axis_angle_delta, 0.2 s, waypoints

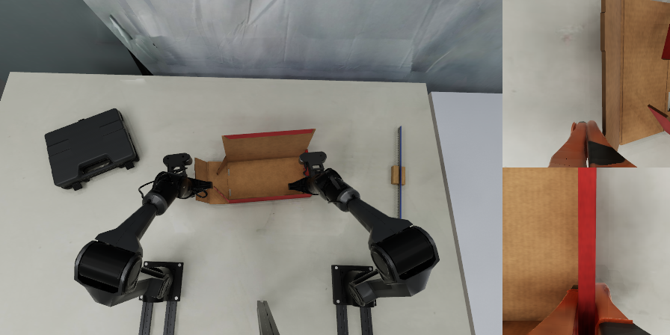R 303 -169 44, 23 1 -97, 10 -100 1, 8. L 269 210 74, 13 -14 -98, 9 -98 15, 0. Camera 60 22 971, 31 0 -95, 2 -100 0

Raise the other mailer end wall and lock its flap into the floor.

right position: -0.7 -0.7 -1.0; rotation: -0.28 0.77 -0.57 1.9; gripper: 0.0
left position: 1.1 -1.8 1.8; rotation: -0.18 -0.78 0.60 2.5
